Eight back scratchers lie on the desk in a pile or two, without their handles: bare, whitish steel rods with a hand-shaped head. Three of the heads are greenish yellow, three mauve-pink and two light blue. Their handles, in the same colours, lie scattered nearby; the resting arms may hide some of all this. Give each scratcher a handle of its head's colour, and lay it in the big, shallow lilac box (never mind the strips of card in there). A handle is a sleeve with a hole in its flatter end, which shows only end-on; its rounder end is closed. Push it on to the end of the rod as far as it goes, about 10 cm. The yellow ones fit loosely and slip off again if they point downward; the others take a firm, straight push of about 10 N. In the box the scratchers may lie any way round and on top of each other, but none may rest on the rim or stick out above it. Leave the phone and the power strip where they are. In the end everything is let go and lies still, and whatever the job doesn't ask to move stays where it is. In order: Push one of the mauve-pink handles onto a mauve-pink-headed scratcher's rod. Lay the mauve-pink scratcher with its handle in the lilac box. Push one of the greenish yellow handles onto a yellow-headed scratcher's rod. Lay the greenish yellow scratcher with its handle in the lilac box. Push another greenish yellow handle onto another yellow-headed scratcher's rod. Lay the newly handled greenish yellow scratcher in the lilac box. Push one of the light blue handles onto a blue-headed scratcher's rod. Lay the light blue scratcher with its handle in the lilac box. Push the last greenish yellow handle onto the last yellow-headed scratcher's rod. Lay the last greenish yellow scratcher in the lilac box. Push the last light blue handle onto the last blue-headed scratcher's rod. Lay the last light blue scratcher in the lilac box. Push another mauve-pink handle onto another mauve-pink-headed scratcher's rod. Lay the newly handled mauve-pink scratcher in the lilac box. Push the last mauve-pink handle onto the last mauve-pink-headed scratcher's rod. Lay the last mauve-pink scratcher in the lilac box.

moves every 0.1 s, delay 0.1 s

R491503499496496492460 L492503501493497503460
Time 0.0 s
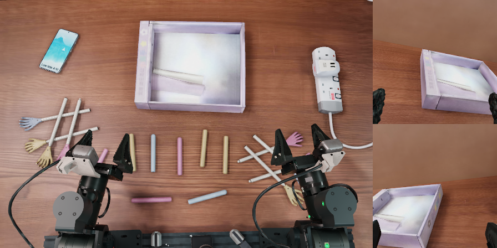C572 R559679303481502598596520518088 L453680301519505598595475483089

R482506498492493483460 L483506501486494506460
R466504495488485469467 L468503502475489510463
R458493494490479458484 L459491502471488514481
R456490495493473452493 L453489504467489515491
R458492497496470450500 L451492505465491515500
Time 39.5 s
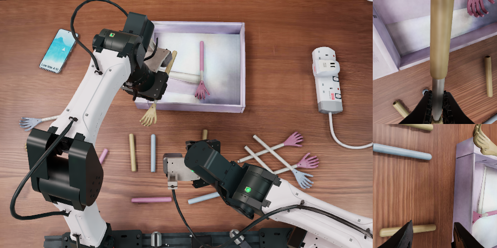C572 R499696295459576550504447584032 L480695334526597503591477467008

R509499513462555515500 L501521579507470501493
R509499513465558513500 L498535553497478502493
R509500513467560511500 L494547529487486503493
R509501512470561508500 L492556510482493504493
R509502512472562506500 L493559504482496503493
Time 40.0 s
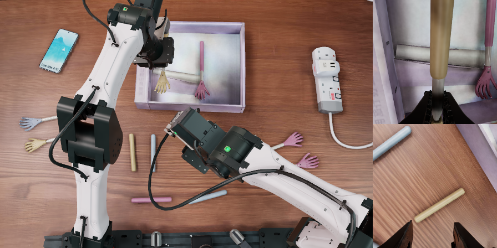C572 R504696299482594530565489575032 L482704357522597511597479492008

R508504510475563503500 L494551503488498502493
R507505510477564500500 L496541505493499501493
R507511510481559498500 L497526504496499500493
R509516511485553497500 L498517504
R508529508491536498500 L497513503
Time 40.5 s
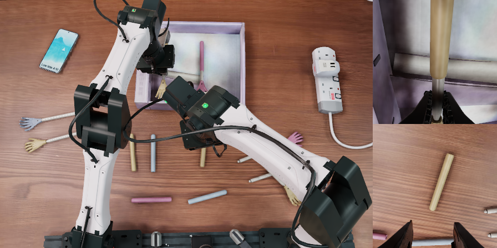C572 R507698302499600505599500513032 L481717358519598499598481496008

R507539505495522499500 L497513503
R506531501497512499500 L497512503
R513523494495507496500 L497513503
R511513496496505497500 L497512501
R510510497498504498500 L498508500
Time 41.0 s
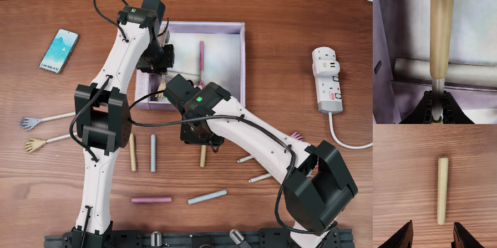C572 R506706305499600501600501491032 L481719358520598498598480497008

R510510498498504498500 L500503500
R511509497497504497500
R509506498498503498500
R505504498
R504503498
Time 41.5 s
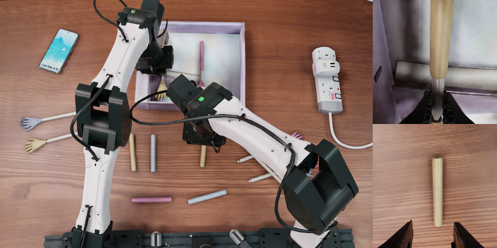C572 R508708304500600500599500488032 L481720358520598497598480497008

hold
hold
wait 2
R501513501500499499510 L500500500500500500517
R501525501501498499510 L500500500500500500517
R503536499500498498505 L500497500500500500513
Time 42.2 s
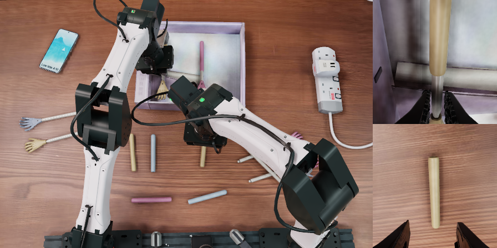C572 R508711304500600500599500487040 L481720358520598498598480497017

R506540496498497496500 L499493499
R506533497498497496500 L496477491
R504526498499498497500 L494462482
R503518499 L484448472501504500500
R504516499500498498500 L476435466506507500500
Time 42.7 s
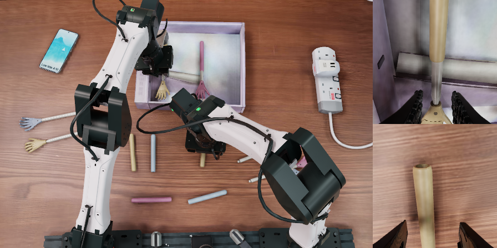C572 R510725303503600497599497488042 L480718356519598495598481498024

R505513497499498497500 L455448461509519502500
R506514496498498497500 L439471458510529505500
R506515496498498497500 L428494458510537507500
R506515496498498497500 L425504455508541510500
R504512498499498497460 L427504455507544510500
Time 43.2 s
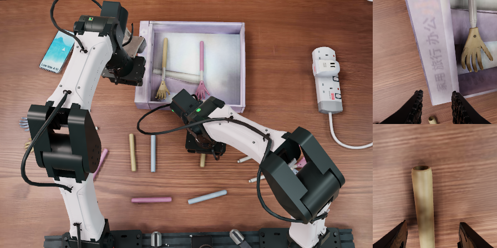C572 R510725303503600497599497488042 L460705342518598500595483474024

R502508500500498498460 L428500456507546510500
R505505500501498497483 L429499457507547510500
R504503502502498497490 L429501456505548510500
R504503501501498497490 L430502455503548510500
R505503501501498497490 L431503455502549510500
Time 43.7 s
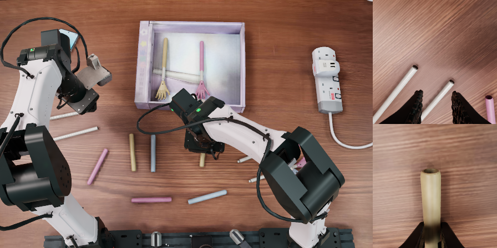C572 R509726303500600497599499488011 L430708327510599501573493432024

R504484502502498497490 L432504455500549509500
R503465503502498498490 L433503454499550508500
R498447508504498500490 L457501467498538506500
R488432517509498505490 L481498479499527504500
R486444520511498507490 L500496489499517503500
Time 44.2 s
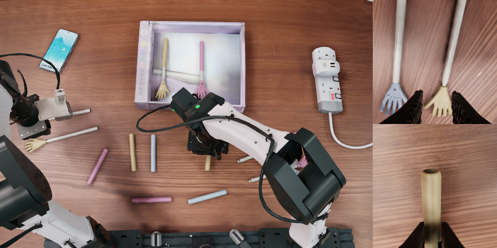C572 R512719300507599491599492489012 L403711313504600498535497406024

R488463517510498506490 L504496491500510502500
R493480511507498504490 L504496491500506502500
R495485508505498502490 L504496491500504501500
R495485508505498502490 L503496494
R495485509505498503490 L503498496
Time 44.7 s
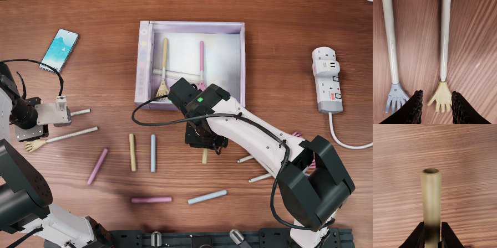C572 R510711303503600496599496488012 L403710312502600499525498403024

R495487508505498503490 L502500497
R497489505504499502490 L502501498
R498492503
R499496502
hold
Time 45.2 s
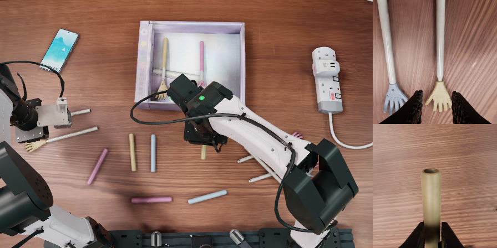C572 R509708305501600500599499489012 L403710311502600498524498403024

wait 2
R499499501502493502490 L500515498499498501509
R499498503504487504490 L500531496499497502509
R500496506509475507490 L501540493497497501505
R503498506512466508490 L503542491495498499500
R507500504513459505490 L503539493495499498500
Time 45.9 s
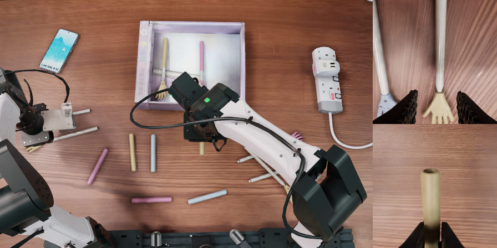C572 R507704308493599510600507505012 L403717310499600500524500403033

R508502503515456503490 L504536493494499497500
R506503503517455501490 L504530493495499497500
R506504502518455499490 L503527493495499498500
R505504502520455497490 L503521494495499498500
R504505501521456496490 L502517495496499498500
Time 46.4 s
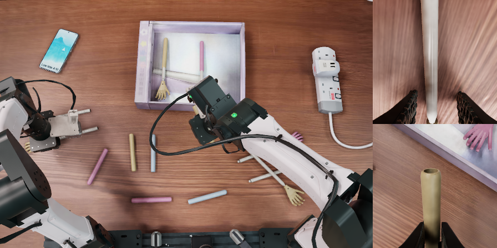C572 R508700313475592530583504555012 L404726308500600497524497403033

R504505500523457493490 L502517495496499498500
R504506500524458492490 L502517495496499498500
R503506500526460490490 L501515496496499498467
R503507501527461488490 L501513498497499499467
R503508500528463485490 L501512497497499499490
